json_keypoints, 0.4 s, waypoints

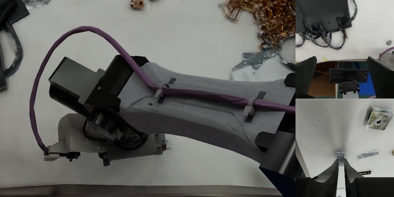R 173 0 21, 0 0 -100, 99 13 0, 9. L 270 305 306, 44 0 -90, 2 -100 1, 87. Camera 0 -2 703, 35 2 -94, 0 -100 -2
{"right": {"points": [172.4, -0.2, 141.2, 158.1, -2.3, 21.2, 187.2, 1.6, 21.2]}, "left": {"points": [217.0, 304.8, 414.0, 271.3, 251.4, 307.0, 268.8, 358.4, 305.8]}}

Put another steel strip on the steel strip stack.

{"right": {"points": [173.8, -3.2, 139.2, 163.7, -5.4, 19.2, 183.5, -2.7, 19.2]}, "left": {"points": [216.9, 304.9, 414.1, 271.3, 251.5, 307.1, 268.9, 358.5, 306.0]}}
